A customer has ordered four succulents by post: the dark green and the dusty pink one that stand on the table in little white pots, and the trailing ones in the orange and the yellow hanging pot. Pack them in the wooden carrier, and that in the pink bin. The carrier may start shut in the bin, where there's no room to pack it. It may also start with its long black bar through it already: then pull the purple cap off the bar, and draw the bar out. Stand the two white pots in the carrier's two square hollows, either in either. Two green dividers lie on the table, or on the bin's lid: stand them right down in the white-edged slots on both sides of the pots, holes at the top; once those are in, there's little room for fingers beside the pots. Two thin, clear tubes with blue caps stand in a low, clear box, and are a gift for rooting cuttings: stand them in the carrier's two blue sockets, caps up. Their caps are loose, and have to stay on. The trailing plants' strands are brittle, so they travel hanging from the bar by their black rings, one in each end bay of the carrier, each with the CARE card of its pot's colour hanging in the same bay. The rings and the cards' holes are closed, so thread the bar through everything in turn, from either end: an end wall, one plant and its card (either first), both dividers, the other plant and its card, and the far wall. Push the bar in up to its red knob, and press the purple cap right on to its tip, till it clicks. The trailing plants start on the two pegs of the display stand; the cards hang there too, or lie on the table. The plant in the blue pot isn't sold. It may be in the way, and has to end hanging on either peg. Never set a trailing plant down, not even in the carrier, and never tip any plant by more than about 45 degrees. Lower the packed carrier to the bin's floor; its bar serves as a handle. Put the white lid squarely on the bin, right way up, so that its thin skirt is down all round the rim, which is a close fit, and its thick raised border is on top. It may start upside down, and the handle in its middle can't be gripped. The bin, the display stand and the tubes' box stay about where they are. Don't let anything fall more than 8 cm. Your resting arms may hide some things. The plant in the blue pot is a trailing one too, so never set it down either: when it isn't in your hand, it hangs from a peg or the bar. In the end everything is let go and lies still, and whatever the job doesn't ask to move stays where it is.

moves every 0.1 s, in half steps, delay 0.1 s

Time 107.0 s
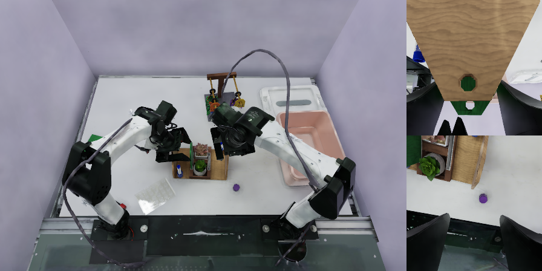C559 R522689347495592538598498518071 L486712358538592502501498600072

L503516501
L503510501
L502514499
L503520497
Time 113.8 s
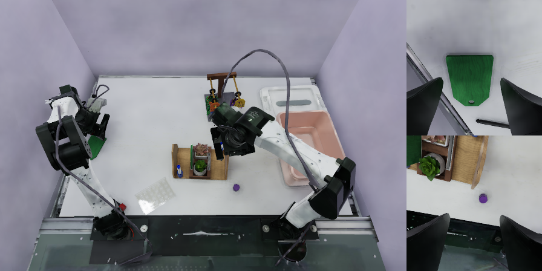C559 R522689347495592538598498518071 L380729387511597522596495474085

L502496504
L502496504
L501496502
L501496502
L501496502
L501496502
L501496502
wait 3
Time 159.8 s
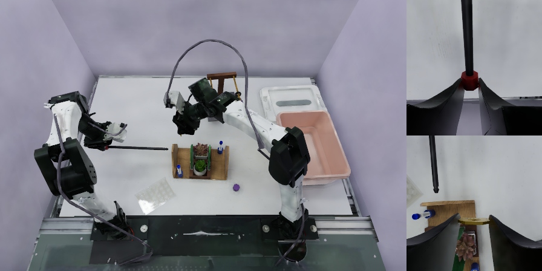C559 R474695378422562512515499599041 L403710364531595495497496400022

R482472484503484512490 L504500500
R484468483503486512490
R485470485500488511490
R485470485500488511490
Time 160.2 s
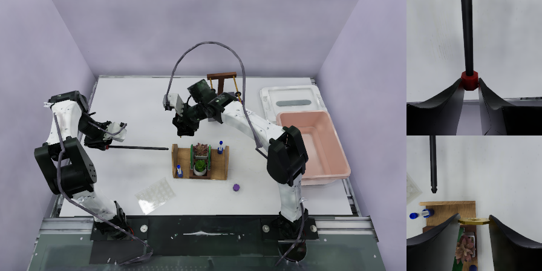C559 R473696378422562510512499599041 L403710364533594494496496400022

R486470486502490510490
R489476489501492508490
R494484492500496504490
R498488494
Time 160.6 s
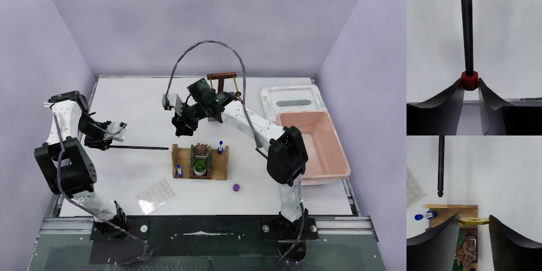C559 R472694377420559507508500600041 L403710364533594495496496400022

R499490498
R502494499
R502494499
R503494501
R503494501
R503494501
R503494501
R503494501
R503494501
R503494501
R503496501
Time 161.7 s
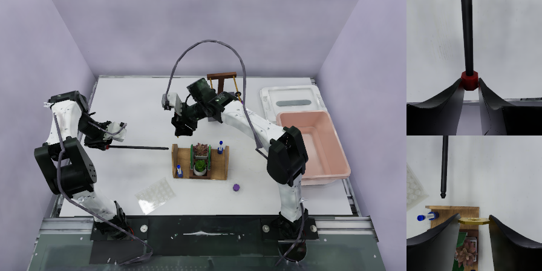C559 R471693376419558506507500600041 L403710364533594495496496400022

hold
hold
hold
R501504502
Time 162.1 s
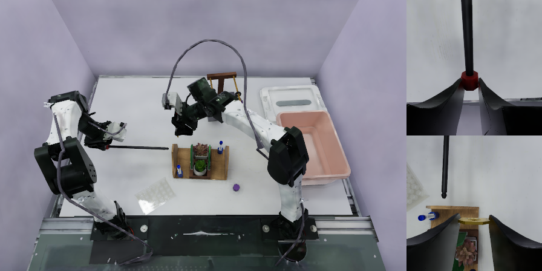C559 R471692376419558506507499600041 L403710364533594495496496400022

R501504502
R501498476496502502490 L506500500
R501490450492504506490 L515498500
R500498422487502505490 L523498499
R494506412487500505490 L528496499
R490524435491500504490 L524496501
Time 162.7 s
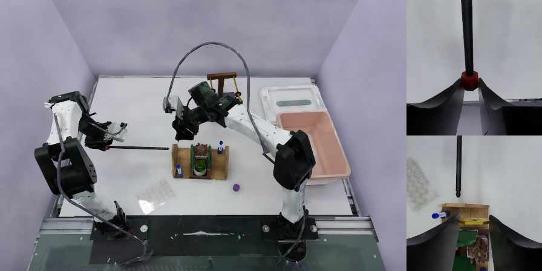C559 R472690366418557504507503600041 L405710363533594494497495400022

R489544457493500503490 L518496501
R492564486493502499490 L510498502
R494570500495502498490 L508498503
R493564505495502498490 L508498503
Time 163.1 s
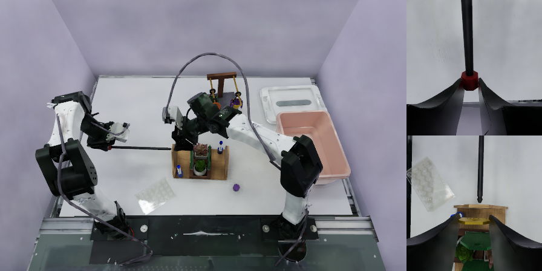C559 R472694360417556501506507600041 L406710363533594494497495400022

R492564506 L508498503
R493566505494500496490 L508498503
R495568504494500496490 L505498502
R496570502493500494490
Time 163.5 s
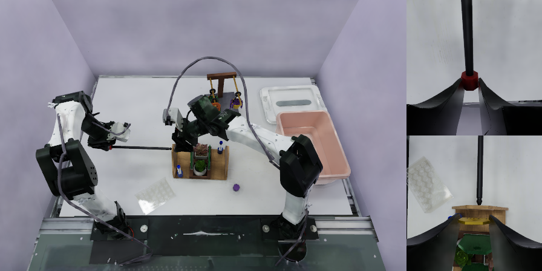C559 R471696361417555502506506600041 L407709364533594495497496400022

R498574501493500494490
R498568501493500494490
R494564502493500494490
R489562505496500495490
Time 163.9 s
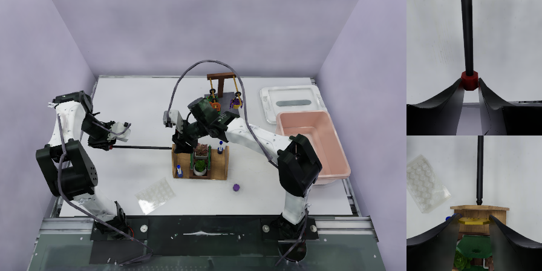C559 R471699361417555502506506600041 L407709364533594495497496400022

R491560504496500495490
R492558501495500493490
R496556500493500494490
R497554499493500494490
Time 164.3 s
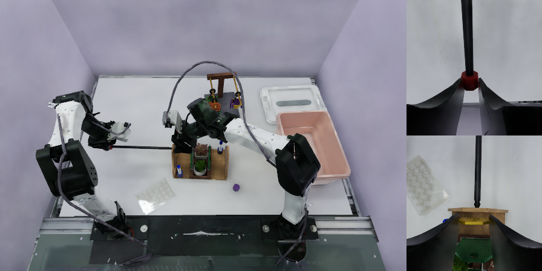C559 R470700362416555502506505600041 L407709364533594495497496400022

R497554499493500494490
R499554498492500492490
R500550496492500492490
R500532496496500495490
